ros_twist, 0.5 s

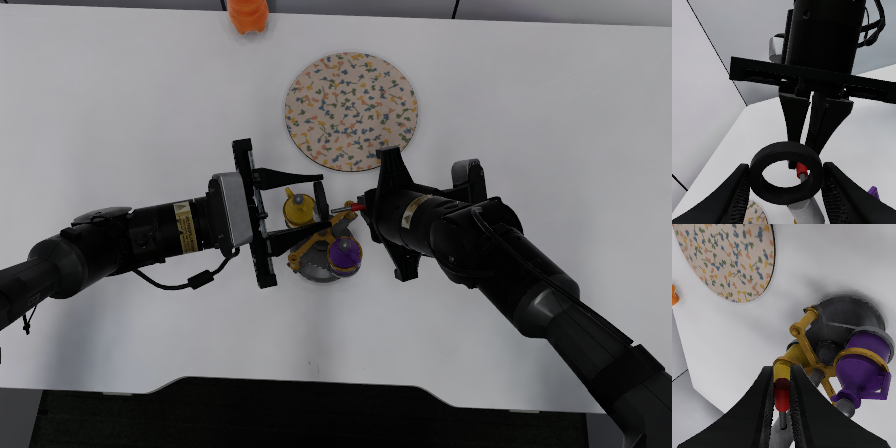R 360 -59 166, 43 38 -82, -83 -20 -53, 9. L 348 6 200, 29 -94 -17, -90 -21 -38, 45. Camera 104 -28 872, 31 1 -95, 4 -100 0

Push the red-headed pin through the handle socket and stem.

right_twist: {linear: {x: -0.002, y: 0.010, z: -0.002}, angular: {x: 0.00, y: 0.00, z: 0.01}}
right_gripper: {position: 0.000}
left_twist: {linear: {x: 0.000, y: -0.001, z: 0.002}, angular: {x: 0.00, y: 0.01, z: -0.01}}
left_gripper: {position: 0.000}
